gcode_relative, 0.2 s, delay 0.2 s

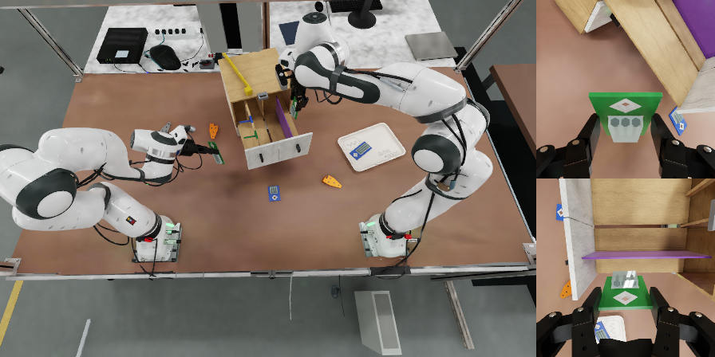R 429 -111 374, -2 7 -100, 96 27 0, 57. L 329 262 172, 25 -66 -70, -42 -73 54, 55. Camera -274 -8 1192, 41 1 -91, -1 -100 -2

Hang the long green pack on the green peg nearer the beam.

T1 G91 G1 X-0.3 Y0.1 Z0.1 A0.0 B0.0 C0.0 S16.7
T2 G91 G1 X-1.4 Y-11.0 Z7.3 A1.7 B-5.5 C-5.8 S43.1
